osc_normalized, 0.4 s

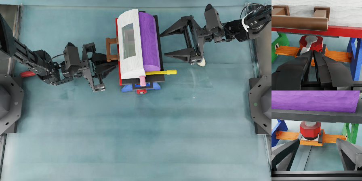R 187 -96 86, -18 98 -10, 98 18 1, 61. L 130 58 76, 26 -97 -4, -97 -26 1, 0. Camera -155 2 783, 26 0 -97, 1 -100 0

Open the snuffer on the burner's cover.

[0.000, 0.000, 0.000, 0.000, 0.000, 0.000, -0.86, 0.026, 0.006, -0.004, 0.000, 0.000, 0.000, 1.00]
